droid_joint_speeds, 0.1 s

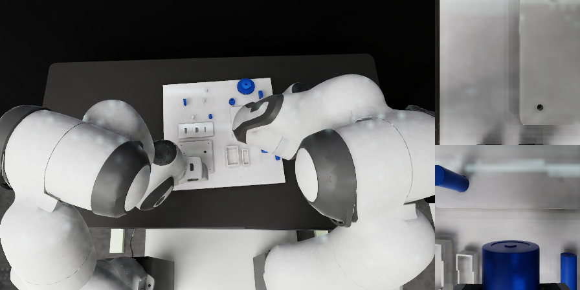R joints -9 10 17 -155 31 162 20, 386 -191 83, -4 21 -98, 5 -98 -21, 32. L joints -30 21 4 -163 14 185 3, 291 92 17, 1 0 -100, 3 -100 0, 10. Camera 15 -39 1057, 35 0 -94, -4 -100 -1

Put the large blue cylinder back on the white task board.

[0.00, 0.27, 0.23, 0.00, 0.31, 0.32, -0.12, 1.00, 0.00, 0.00, 0.00, 0.00, 0.00, 0.00, 0.00, 0.84]
